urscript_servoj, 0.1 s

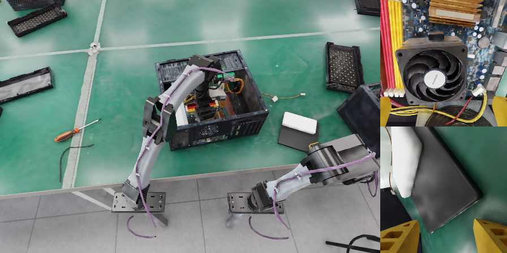R joints -76 107 55 -37 -53 -2, 199 -488 35, 77 18 -61, -58 -20 -79, 48. L joints -34 136 136 -90 5 37, 370 -31 119, -5 -7 -100, -94 -33 7, 93. Camera -164 1 876, 50 3 -86, 1 -100 -3
servoj([-1.3300, 1.8676, 0.9605, -0.6432, -0.9172, -0.0345]) # right
rq_move(123) # right
servoj([-0.5858, 2.3739, 2.3715, -1.5765, 0.0854, 0.6475]) # left
rq_move(0) # left

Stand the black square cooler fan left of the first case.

servoj([-1.3858, 1.8301, 1.0583, -0.9329, -0.9163, -0.1511]) # right
rq_move(122) # right
servoj([-0.5821, 2.3659, 2.4125, -1.5355, 0.1021, 0.6158]) # left
